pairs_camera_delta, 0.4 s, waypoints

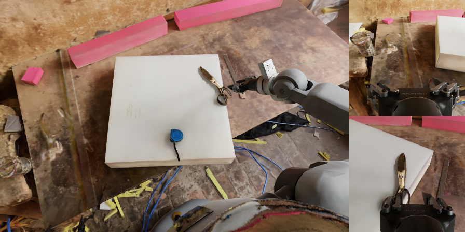R 260 -140 957, -34 -14 93, 85 -46 24, 45. L -356 345 718, -20 -45 87, 96 -25 9, 102. Camera 946, 0 -45 -89

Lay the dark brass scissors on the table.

R: position x=-26 y=+20 z=-8 rotation rx=+0.0 ry=-2.3 rz=-6.0 grip=+1
